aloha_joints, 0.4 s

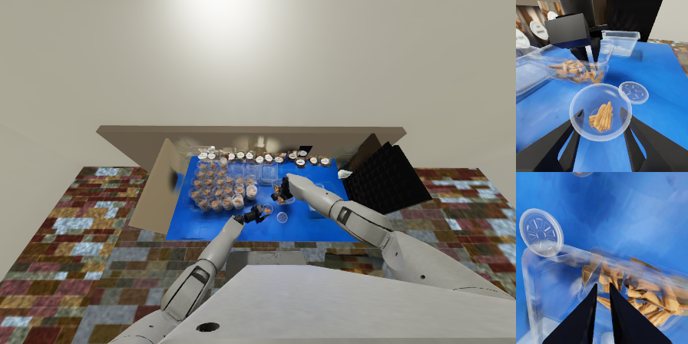R joints -34 -19 69 47 34 -1 62, 509 -128 32, -16 2 -99, 88 45 -13, 19. L joints 0 13 -30 -53 -1 -27 35, 420 -5 43, 40 -85 -34, -90 -43 0, 55. Torso joints -463. Base. Camera 160 58 1001, 50 0 -86, 0 -100 0
[0.003, 0.218, -0.527, -0.922, -0.015, -0.469, 0.611, 0.62, -0.590, -0.333, 1.209, 0.817, 0.601, -0.020, 1.079, 0.21, -0.463, 0.000, 0.000, 0.000]

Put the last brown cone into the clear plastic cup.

[0.003, 0.218, -0.527, -0.922, -0.015, -0.469, 0.611, 0.59, -0.604, -0.290, 1.217, 0.727, 0.603, 0.023, 1.056, 0.22, -0.463, 0.000, 0.000, 0.001]
